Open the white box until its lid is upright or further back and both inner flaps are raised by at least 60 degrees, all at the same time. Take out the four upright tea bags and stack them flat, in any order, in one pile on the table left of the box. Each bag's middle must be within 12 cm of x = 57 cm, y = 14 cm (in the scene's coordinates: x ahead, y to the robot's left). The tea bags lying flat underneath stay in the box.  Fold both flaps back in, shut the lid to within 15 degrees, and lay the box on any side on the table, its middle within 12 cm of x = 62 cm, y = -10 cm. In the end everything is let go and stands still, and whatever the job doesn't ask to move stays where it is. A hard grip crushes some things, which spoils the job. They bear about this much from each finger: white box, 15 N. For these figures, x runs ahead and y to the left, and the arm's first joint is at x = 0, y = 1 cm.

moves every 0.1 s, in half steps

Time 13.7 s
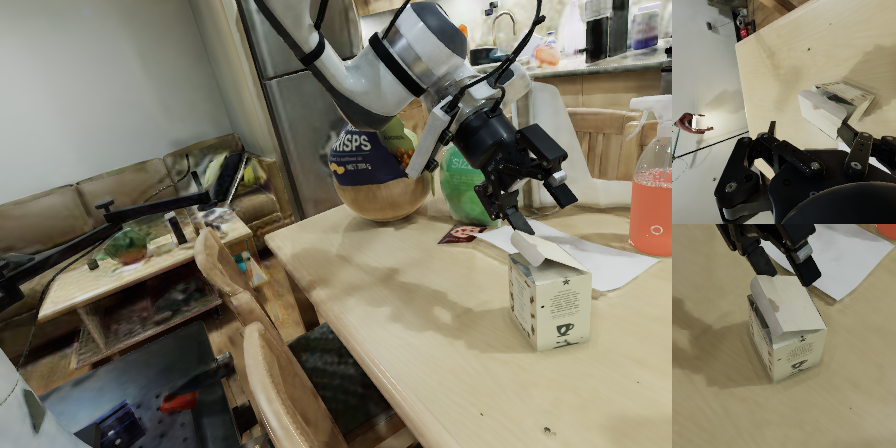C523 R554565361526571434475571566088e461451341

hold
hold
hold
hold
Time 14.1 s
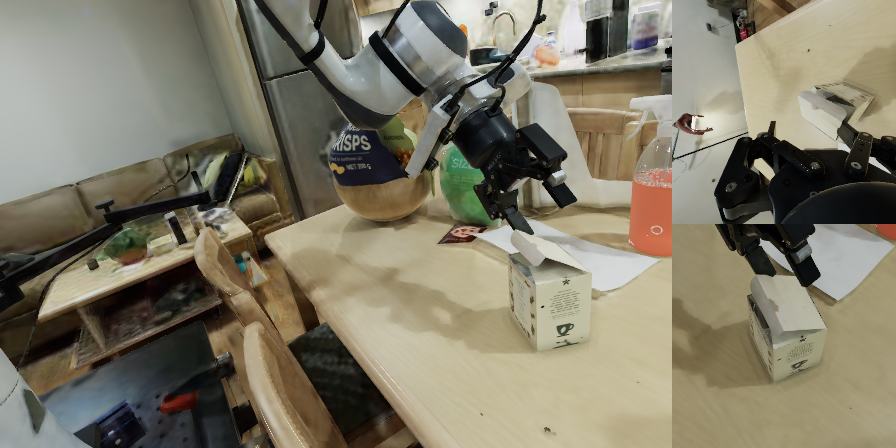C523 R554565361525571434475570567088e460451341

hold
hold
hold
R502502503
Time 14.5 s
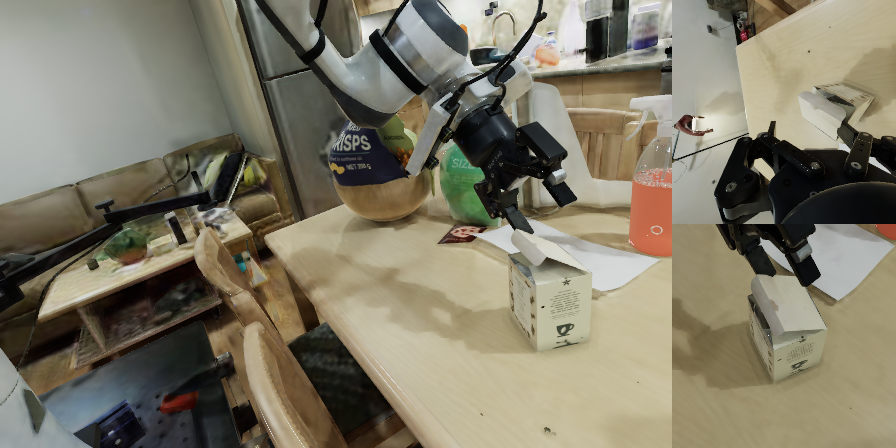C523 R554564361524571434475570567088e461451341

R502502503
R498512501492510498500
R496520500486518496500
R497526502485520494500
R503532501489518492500
